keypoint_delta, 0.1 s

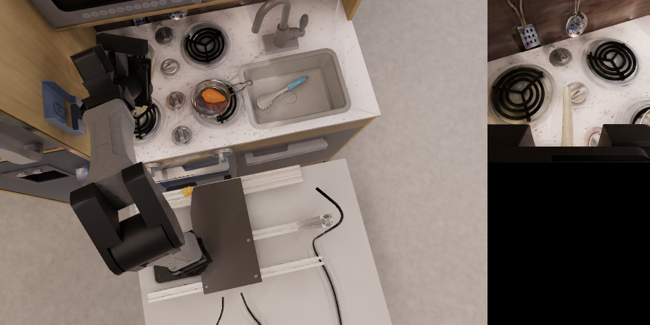R -232 756 343, 12 71 69, 98 0 -17, 19. Camera 901, 0 98 22, 100 0 0

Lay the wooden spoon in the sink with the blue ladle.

R511499501522500497485500502
